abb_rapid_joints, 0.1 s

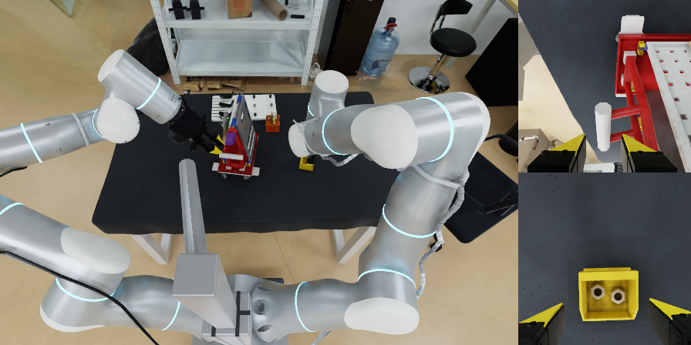R joints 68 -50 -57 125 -2 52 -61, 553 -255 60, 0 2 -100, 99 -17 0, 69. L joints 46 -26 -59 124 35 38 -121, 452 81 240, -7 -63 -77, 99 -12 1, 28. Camera -115 -42 965, 55 -1 -84, 1 -100 2
T_ROB_R: MoveAbsJ [67.6,-50.0,-56.7,125.2,-2.3,52.1,-61.1], vmax, fine, tool0;
T_ROB_R: g_MoveTo 68.9;
T_ROB_L: MoveAbsJ [45.8,-25.8,-59.1,124.4,34.8,38.0,-120.9], vmax, fine, tool0;
T_ROB_L: g_MoveTo 28.2;

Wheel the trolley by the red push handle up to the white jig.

T_ROB_R: MoveAbsJ [68.5,-43.3,-58.7,126.2,-1.4,51.8,-64.4], vmax, fine, tool0;
T_ROB_R: g_MoveTo 71.5;
T_ROB_L: g_MoveTo 28.4;
